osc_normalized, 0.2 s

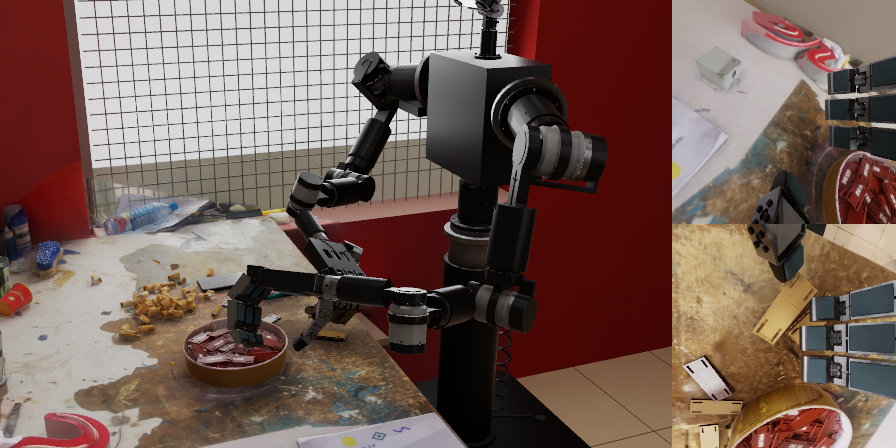R 361 90 43, 28 -20 -94, -52 -85 2, 24, tips -112 -67 130, -104 -105 128, -73 -114 126, -49 -132 119. L 580 375 150, 25 32 -92, 96 -21 18, 58, tips -112 60 135, -120 128 137, -94 145 136, -70 163 128. Camera 938 1678 887, -32 -88 -34, -94 34 0

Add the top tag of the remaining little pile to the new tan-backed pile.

[0.034, 0.197, 0.037, -0.013, 0.015, -0.162, 0.60, 0.000, 0.000, 0.000, 0.000, 0.000, 0.000, 0.000, 0.000, 0.000, 0.000, 0.000, 0.000, 0.000, 0.000, 0.000, 0.000, 0.000, 0.000, 0.00, 0.000, 0.000, 0.000, 0.000, 0.000, 0.000, 0.000, 0.000, 0.000, 0.000, 0.000, 0.000]
